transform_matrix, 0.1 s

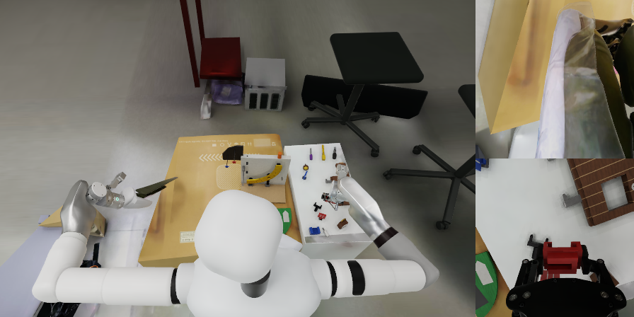R 397 -381 88, 34 -12 -93, -33 -94 0, 43. L 384 417 113, 19 -48 -86, 19 -84 51, 70. Camera -160 33 1250, 56 -1 -83, -4 -100 -1
right matrix: 0.880 -0.333 0.338 0.397 -0.311 -0.943 -0.119 -0.381 0.358 0.000 -0.934 0.088; gripper: 0.043
left matrix: 0.962 0.195 0.192 0.384 0.265 -0.838 -0.478 0.417 0.068 0.511 -0.857 0.113; gripper: 0.070

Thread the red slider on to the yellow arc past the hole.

right matrix: 0.859 -0.301 0.415 0.404 -0.271 -0.954 -0.131 -0.362 0.435 0.000 -0.900 0.097; gripper: 0.000
left matrix: 0.962 0.196 0.192 0.384 0.266 -0.837 -0.478 0.418 0.067 0.511 -0.857 0.113
